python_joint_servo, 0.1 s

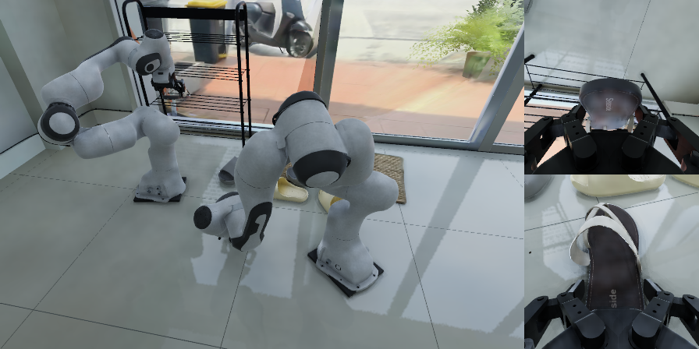R joints -66 -33 128 -148 -11 144 89, -67 -42 16, 64 -1 -77, -1 -100 1, 84. L joints 44 -87 27 -167 45 99 95, 250 534 355, 34 25 -91, -49 87 5, 72. Camera -754 -495 894, 71 38 -59, 48 -88 0
right.servo_j([-1.155, -0.582, 2.231, -2.575, -0.194, 2.521, 1.554])
right.gripper.move(0.084)
left.servo_j([0.768, -1.523, 0.467, -2.922, 0.790, 1.725, 1.654])
left.gripper.move(0.072)

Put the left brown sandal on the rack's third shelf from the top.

right.gripper.move(0.085)
left.servo_j([0.801, -1.512, 0.605, -2.921, 0.902, 1.797, 1.711])
left.gripper.move(0.032)
